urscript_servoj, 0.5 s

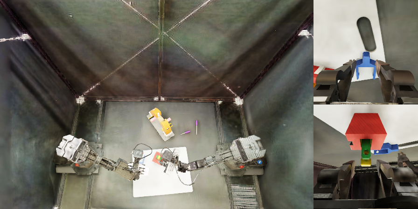R joints 14 7 36 -85 30 112, -8 -8 96, 34 71 -62, -91 42 -1, 38. L joints -21 8 26 22 60 -113, -56 130 53, 33 -5 -94, 16 99 0, 35. Camera -210 14 1247, 44 1 -90, 1 -100 0
servoj([0.2400, 0.1260, 0.6197, -1.4907, 0.5167, 1.9486]) # right
rq_move(87) # right
servoj([-0.3664, 0.1437, 0.4579, 0.3754, 1.0558, -1.9717]) # left
rq_move(99) # left

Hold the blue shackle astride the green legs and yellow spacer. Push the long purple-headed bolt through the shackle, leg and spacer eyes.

servoj([0.2282, -0.0288, 0.6083, -0.9669, 0.5424, 1.5730]) # right
rq_move(82) # right
rq_move(96) # left
